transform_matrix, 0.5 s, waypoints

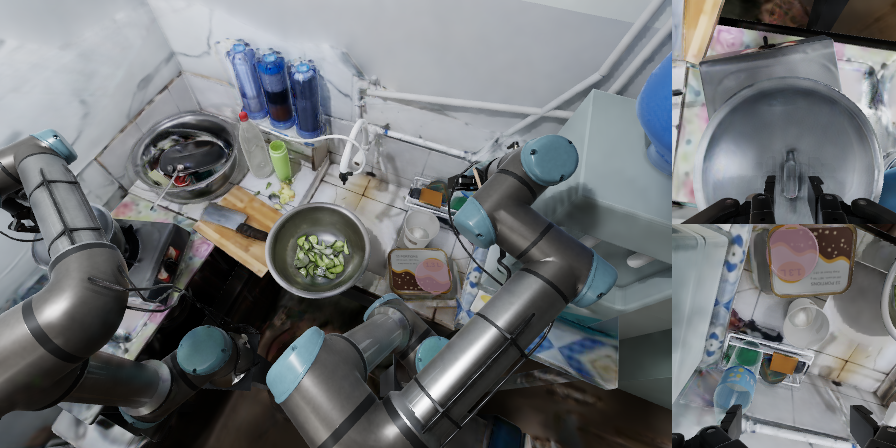R 370 -350 426, 47 -1 -88, 1 100 0, 88. L 283 735 309, 0 0 -100, -98 22 0, 30. Camera -114 -50 1077, 49 3 -87, 6 -100 -1
right matrix: -0.884 0.014 0.468 0.370 0.012 1.000 -0.006 -0.350 -0.468 0.000 -0.884 0.426; gripper: 0.088
left matrix: -0.221 -0.975 -0.002 0.283 -0.975 0.221 0.002 0.735 -0.001 0.002 -1.000 0.309; gripper: 0.030

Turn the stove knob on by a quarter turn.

left matrix: -0.425 -0.891 -0.159 0.297 -0.905 0.421 0.055 0.664 0.018 0.167 -0.986 0.393
